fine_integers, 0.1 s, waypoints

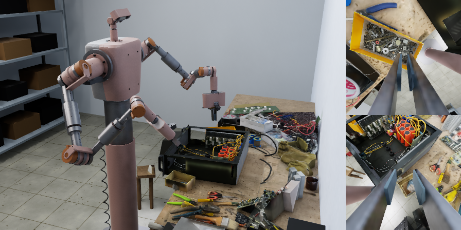R 453 -294 211, 44 47 -77, 73 -68 0, 27. L 499 279 129, 8 -12 -99, -72 -69 2, 8. Camera 941 -1678 879, -32 88 -34, 94 34 0
45307,-29411,21086,-24957,-10907,-9100,2670,49873,27923,12900,28143,-11997,1790,754

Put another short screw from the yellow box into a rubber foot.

45295,-29389,21088,-24996,-10821,-8965,2645,49934,28257,12473,28462,-11885,1283,800
